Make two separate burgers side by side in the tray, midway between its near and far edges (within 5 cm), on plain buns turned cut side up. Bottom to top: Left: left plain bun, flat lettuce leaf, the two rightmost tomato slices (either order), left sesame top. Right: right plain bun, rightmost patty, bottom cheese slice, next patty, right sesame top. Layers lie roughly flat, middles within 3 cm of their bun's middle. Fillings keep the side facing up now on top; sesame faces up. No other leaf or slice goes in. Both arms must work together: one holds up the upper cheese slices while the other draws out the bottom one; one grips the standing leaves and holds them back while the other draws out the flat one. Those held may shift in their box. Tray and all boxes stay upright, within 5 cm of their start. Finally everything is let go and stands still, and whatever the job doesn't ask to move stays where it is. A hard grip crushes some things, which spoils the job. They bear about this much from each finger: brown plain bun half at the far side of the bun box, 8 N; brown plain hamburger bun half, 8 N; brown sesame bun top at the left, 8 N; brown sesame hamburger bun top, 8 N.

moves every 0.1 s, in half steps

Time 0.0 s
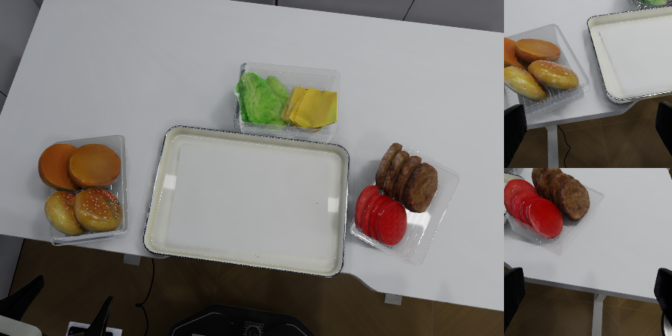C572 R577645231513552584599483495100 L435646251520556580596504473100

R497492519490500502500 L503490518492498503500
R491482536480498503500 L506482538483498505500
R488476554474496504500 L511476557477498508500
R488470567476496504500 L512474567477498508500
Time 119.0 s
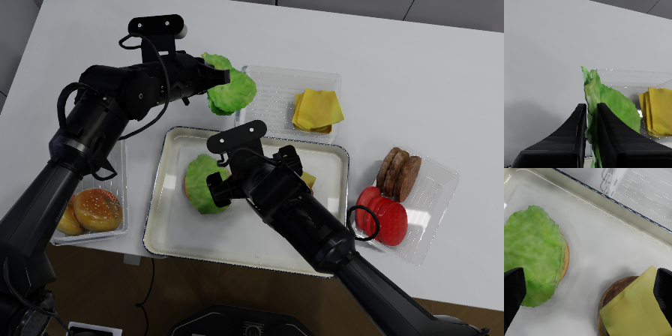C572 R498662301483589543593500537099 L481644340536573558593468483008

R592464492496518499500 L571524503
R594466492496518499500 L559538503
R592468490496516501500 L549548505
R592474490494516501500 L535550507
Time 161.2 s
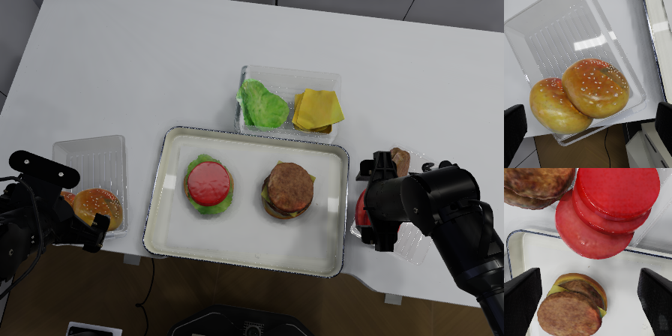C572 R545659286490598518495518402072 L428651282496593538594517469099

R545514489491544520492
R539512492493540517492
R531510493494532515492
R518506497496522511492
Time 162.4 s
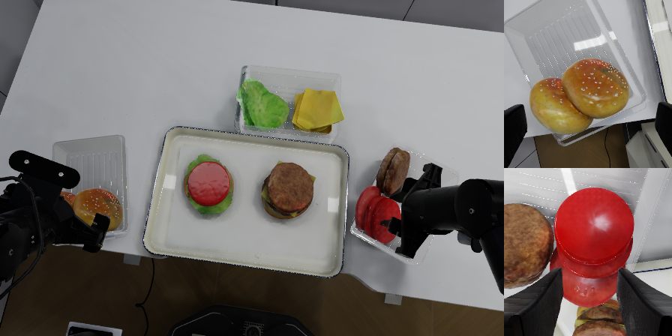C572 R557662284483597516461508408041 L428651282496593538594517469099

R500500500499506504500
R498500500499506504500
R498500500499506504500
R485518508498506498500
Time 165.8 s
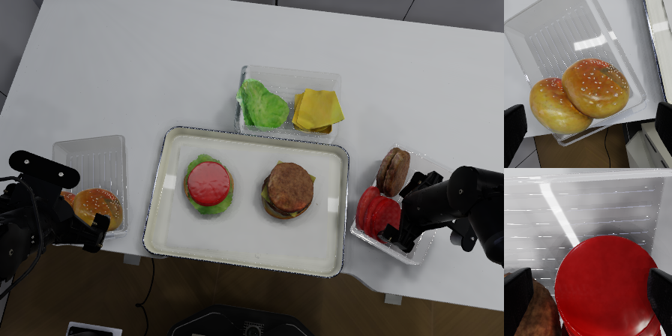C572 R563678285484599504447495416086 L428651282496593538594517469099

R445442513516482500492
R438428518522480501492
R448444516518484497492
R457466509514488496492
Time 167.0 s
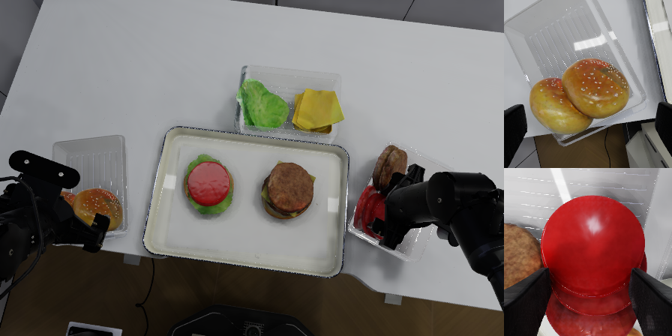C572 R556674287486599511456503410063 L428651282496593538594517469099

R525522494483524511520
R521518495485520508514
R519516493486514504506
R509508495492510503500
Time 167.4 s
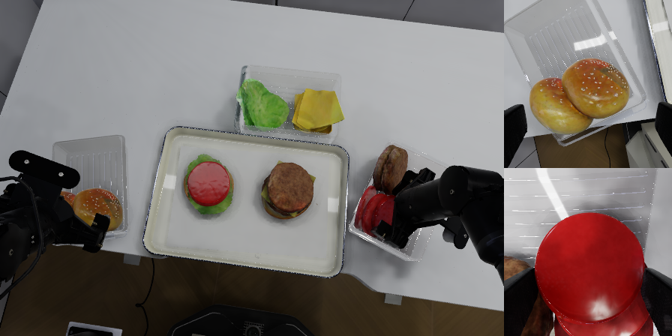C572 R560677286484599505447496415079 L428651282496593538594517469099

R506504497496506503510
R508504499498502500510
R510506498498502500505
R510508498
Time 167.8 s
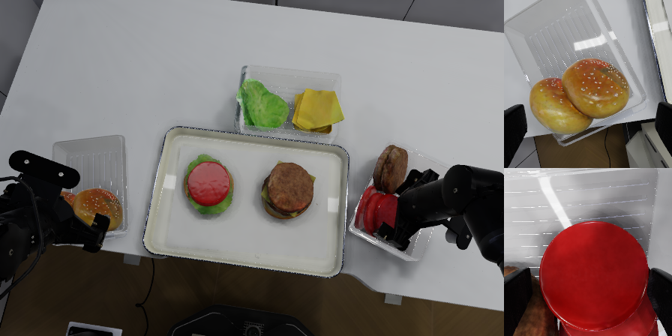C572 R562678286484599504446495416089 L428651282496593538594517469099

R510508498
R506506499
hold
hold
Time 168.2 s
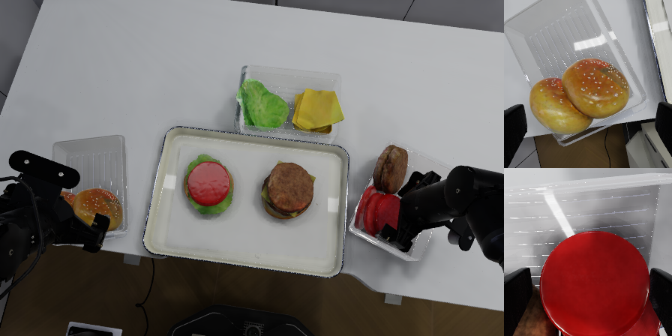C572 R563679285484599503446494416089 L428651282496593538594517469099

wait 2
R498498500500500500495
R498498500500500500495
R498498500500500500492
R498498500500500500494
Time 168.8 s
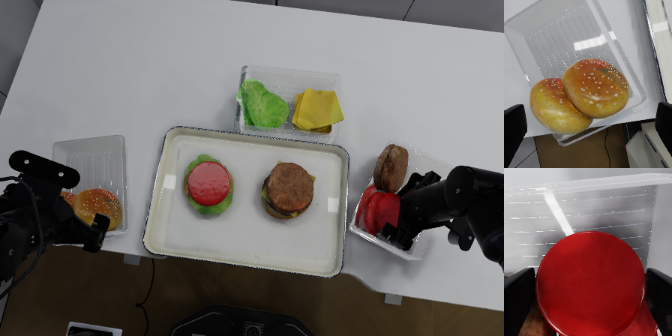C572 R563679285484599503446494416082 L428651282496593538594517469099

hold
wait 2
R498498500500500500495
R498498500500500500506
hold
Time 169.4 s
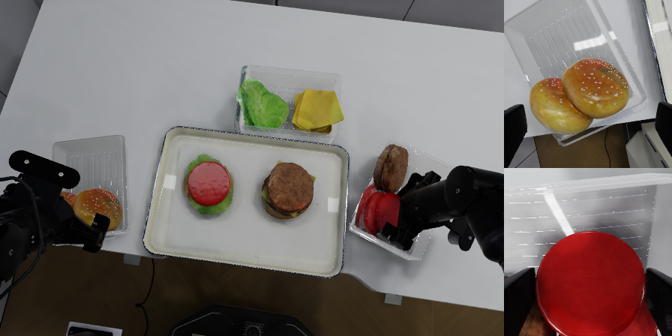C572 R563679285484599503446494416082 L428651282496593538594517469099

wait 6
R504478499
R508458499
R508432497
R509416493
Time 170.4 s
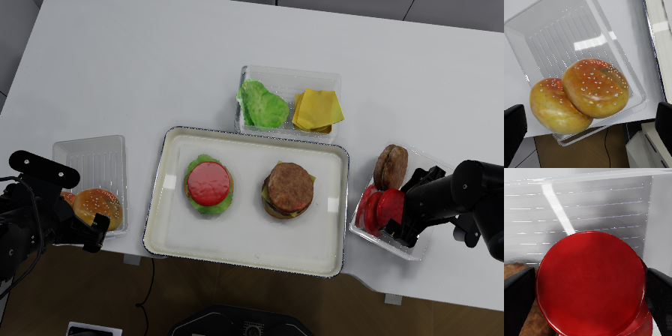C572 R563673286483599504446495416082 L428651282496593538594517469099

R511404490510502498500
R510398488520504497500
R509428491518504497500
R507462493508504499500
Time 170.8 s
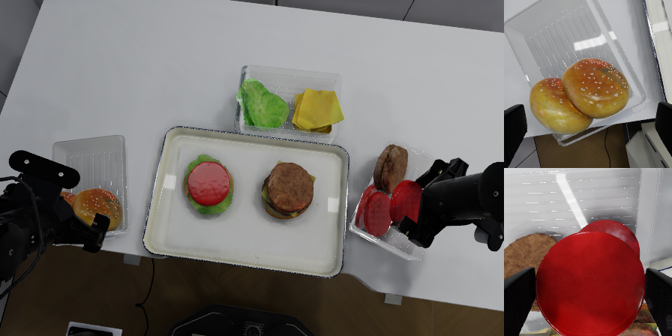C572 R564659286484598514445503416082 L428651282496593538594517469099

R505488493
R505496493
R505496493
R505496493
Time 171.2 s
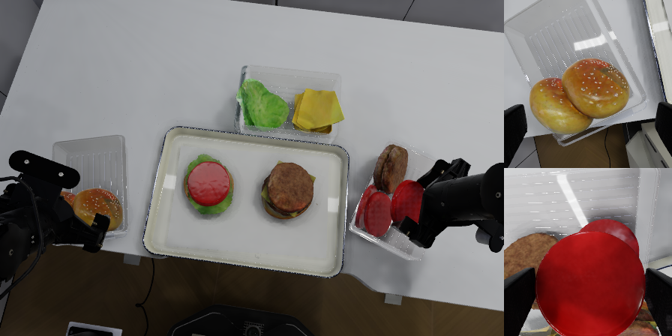C572 R564659286484598514445503417082 L428651282496593538594517469099

R505494495
R503496495
hold
hold
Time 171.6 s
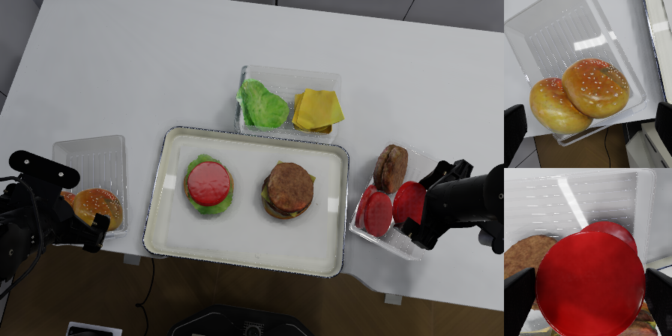C572 R564658285485598513445503417082 L428651282496593538594517469099

hold
hold
R482498503503484493500
R465496507506470489500
R449494510510458484500
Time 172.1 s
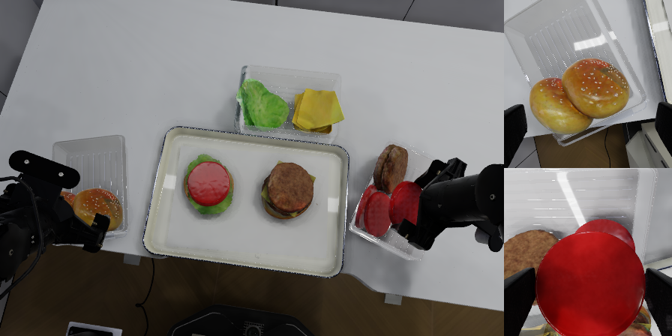C572 R563658285486598513449504414082 L428651282496593538594517469099

R443494513510452484500
R444494515512452484500
R444494515510452484500
R444498517510452484500
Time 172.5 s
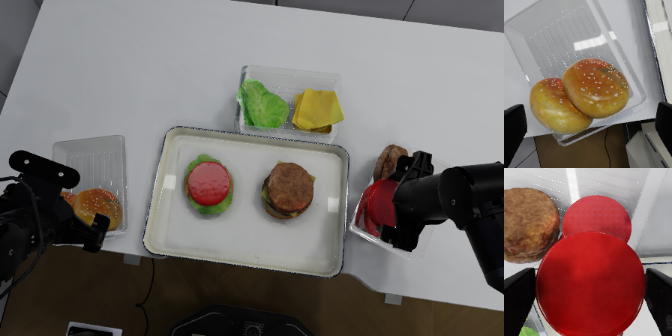C572 R553656286492598516476513404082 L428651282496593538594517469099

R442500517509450482500
R444502517509450482500
R442504517509450482500
R442504519509452482500
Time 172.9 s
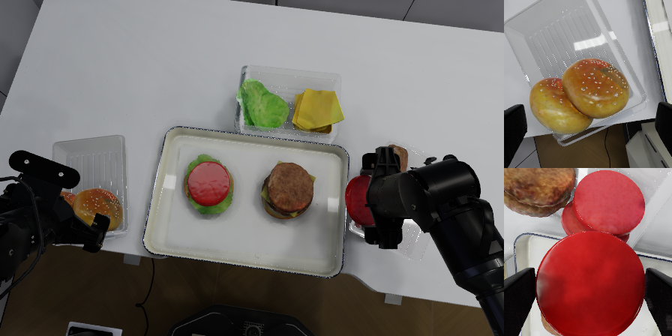C572 R544655287496598518503518402082 L428651282496593538594517469099

R442506519510452484500
R442506519510450484500
R440508519512450484500
R436510520511450482500
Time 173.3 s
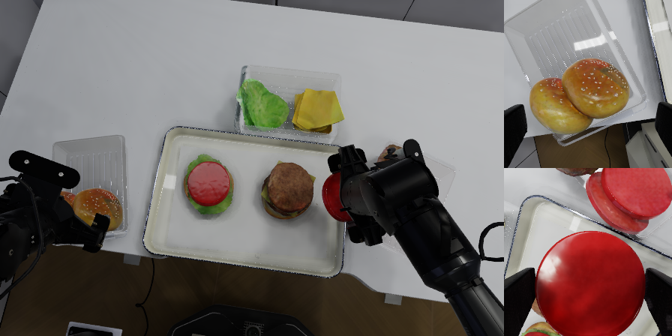C572 R535655289500597522530521407082 L428651282496593538594517469099

R430510521511450482500
R424512522512450484500
R421514522510450484500
R418518521510450484500
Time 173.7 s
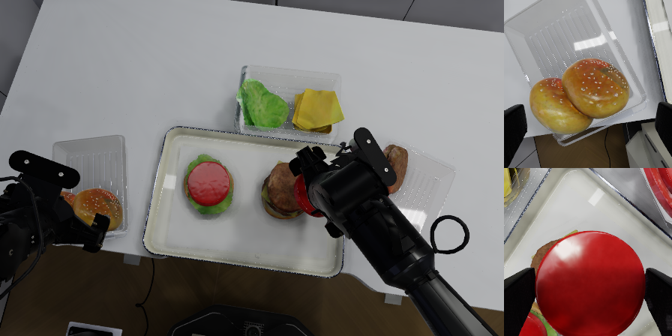C572 R524657291502596527555522419082 L428651282496593538594517469099

R418520521512450484500
R418524521512450484500
R416524521512450484500
R416524521512450484500
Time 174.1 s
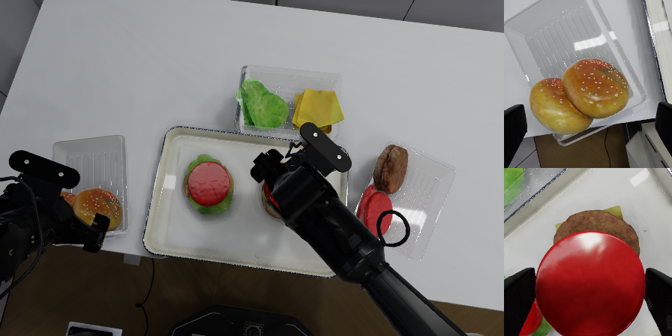C572 R512660294503595532575519437082 L428651282496593538594517469099

R416524519512448484500
R416524519512448484500
R414524519512448484500
R414524519512450484500
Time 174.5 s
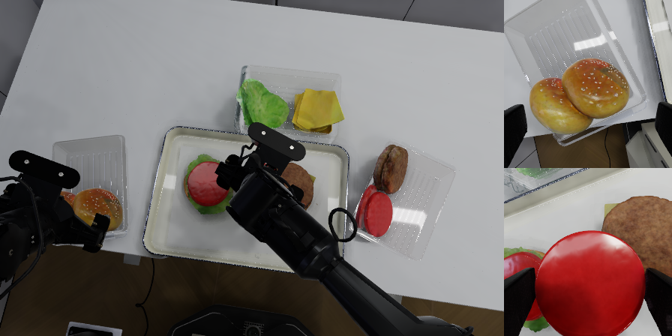C572 R500663296502593537590515460082 L428651282496593538594517469099

R414524517512450484500
R416524517512448484500
R418522517512448484500
R441516511508464489500
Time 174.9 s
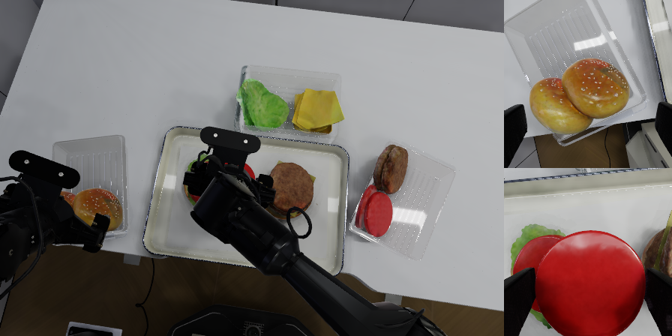C572 R488667299499591542598508485082 L428651282496593538594517469099

R449518508509468491500
R453520507507470491500
R451522510507470491500
R457520509507474493500
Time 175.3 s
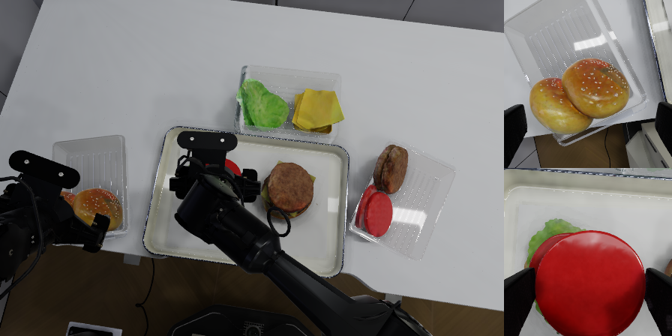C572 R482670300498590543600503498082 L428651282496593538594517469099

R466522503505478495500
R472522502506482497500
R476522504506484497500
R478524503504486497500
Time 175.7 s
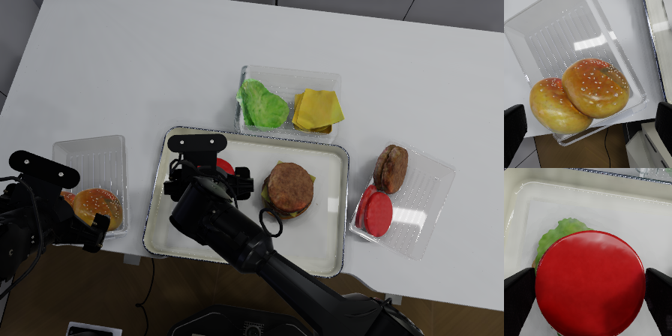C572 R480672301496589545600502505082 L428651282496593538594517469099

R480526501503486495500
R480526499503488495500
R480522499504488497500
R482516499502490500500
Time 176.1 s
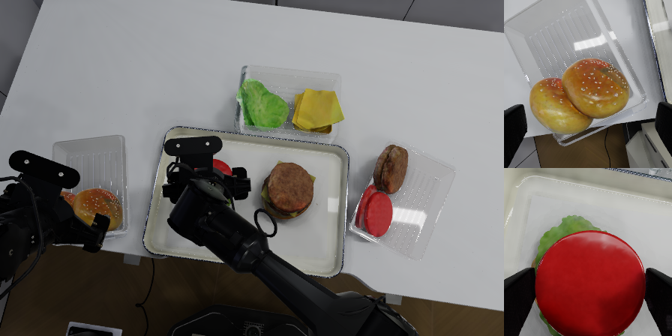C572 R479674301497589545600500507082 L428651282496593538594517469099

R486512498502492500500
R488512498502492500500
R488512498502494500500
R488512498502494500500
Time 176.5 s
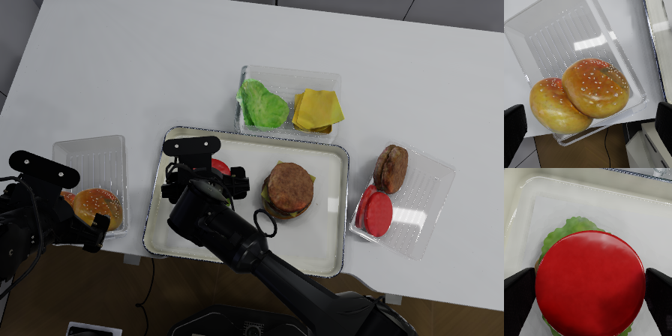C572 R478675301496589546600500509082 L428651282496593538594517469099

R491510497
R495508497
R498504498
hold
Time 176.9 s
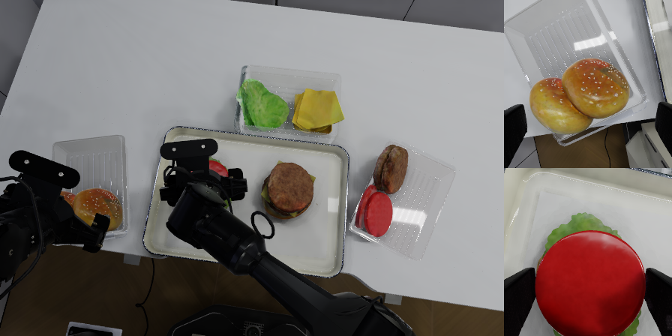C572 R477676301495589546599500511082 L428651282496593538594517469099

hold
hold
R500500500500500500519 L498504502497514505500
R500500500500500500519 L498508502491528509500
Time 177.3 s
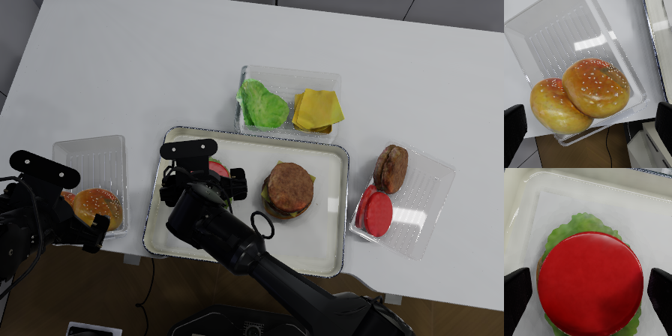C572 R477676301495589546599500511094 L428651282496593538592518466099

R503470495500500500510 L499512504488538512500
R509442491 L501512506486542512500
R531430481498504502500 L503512506487538510500
R552428472497508507500 L503510506489536508500
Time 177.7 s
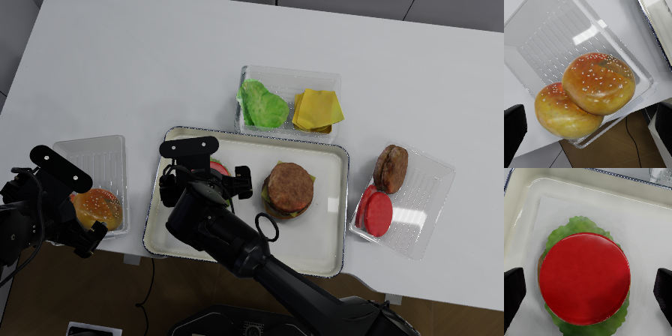C572 R478671300496588547599499512099 L427653283496595532582522447099

R554444469497508507500 L503508506491528505500
R564460470495510507500 L503506506491526505500
R571466473495512507500 L503506506491526505500
R576466470495512509500 L503506506491528505500
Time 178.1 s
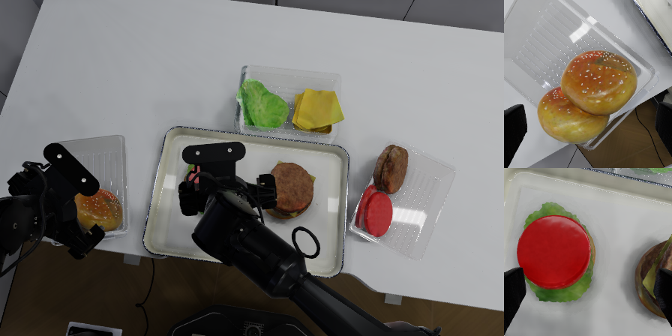C572 R489662294496589545600500509099 L427655284496596528570522432099

R578464470496514511500 L503508506491528505500
R578466468496514513500 L503508504491528505500
R580468467496514511500 L503508504491528505500
R553478478497510509500 L505504503492518503500
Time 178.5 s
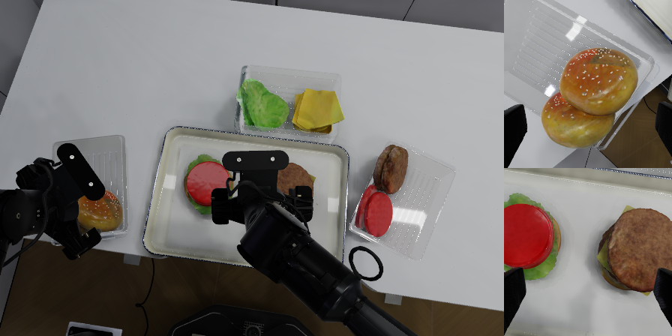C572 R502657289495590544600504503099 L427656284496597524558522421099

R553480478497510509500 L503504504493518505500
R562482472497510509500 L503506504491522505500
R576480468497510509500 L501508504491526507500
R580480465497508509500 L501508504489530508500
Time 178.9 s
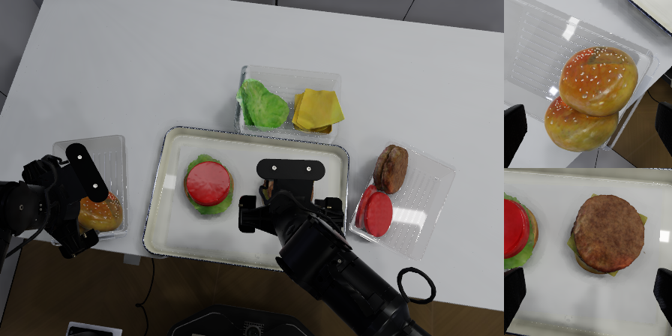C572 R513654284494590543600507499099 L427657285496598521549520415099

R580482465499508506500 L501508504489530510500
R577486464497506507500 L501508504489530510500
R577488464497506507500 L501508504489530510500
R579490463497506507500 L501508504489530510500
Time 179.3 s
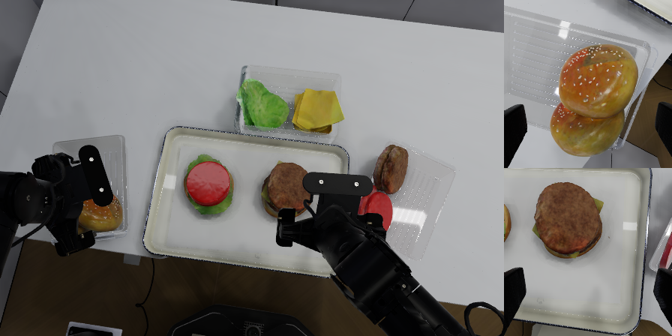C572 R526652278493590543599510496099 L427658286495598517534518408099

R579490461499508506500 L501508504489530510500
R553492474499506504500 L500504502493522507500
R551492474499504504500 L500502500495512505500
R560492470497504507500 L500500500496506503500
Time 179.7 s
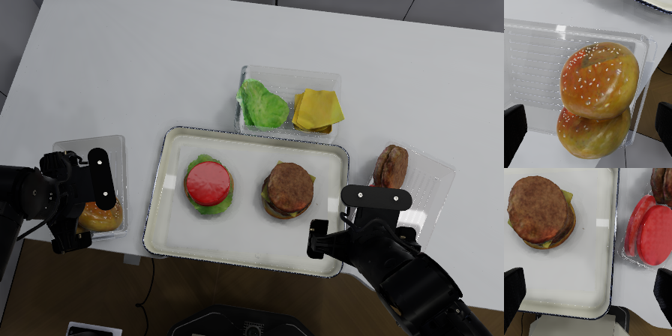C572 R536651274493590543599511494099 L427659286494599515524517404099

R571494465497506507500
R552496470497506505500
R544498473496504503500
R540498473496504503500
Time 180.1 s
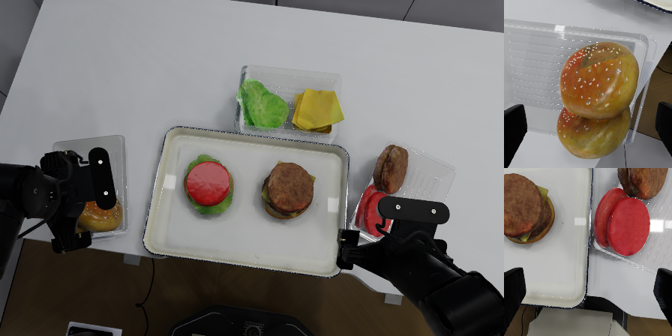C572 R545649270492590544599513492099 L427659286493599515523516404099

R538498474496504503500
R533498477494504503500
R527500480494502503500
R522500482496502503500
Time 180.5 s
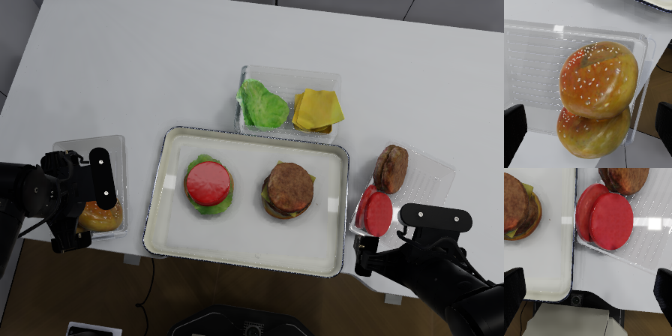C572 R551649268492590543599514490099 L427659286493599514523515404099

R520500483
R518500483496504503500
R518500483497504505500
R516500483495504505500
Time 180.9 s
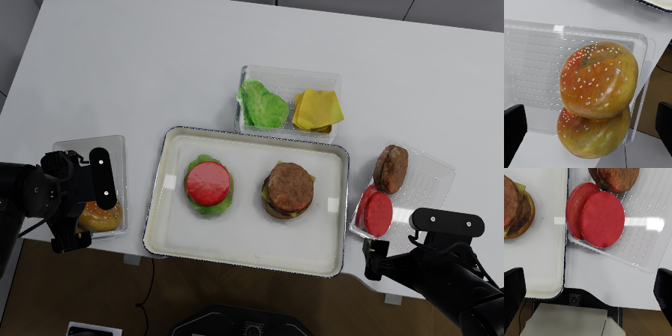C572 R554648267492590543599514490099 L428659286493599514523515404099

R510502486
R504502487
R500502490
R500502490
